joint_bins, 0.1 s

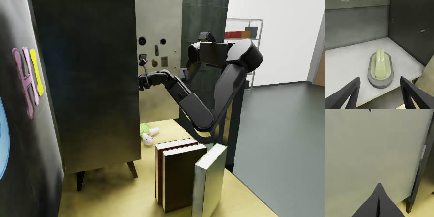R joints 15 51 -8 -102 -51 57 -2, 308 -264 342, 48 88 0, 88 -48 -1, 0. L joints 42 -12 -55 112 16 41 -58, 490 -23 428, 88 -39 -27, -40 -92 0, 61. Camera 676 933 651, -32 -88 -34, -94 35 0

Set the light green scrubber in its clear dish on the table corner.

128 128 128 128 128 128 128 0 128 128 128 127 129 128 128 159
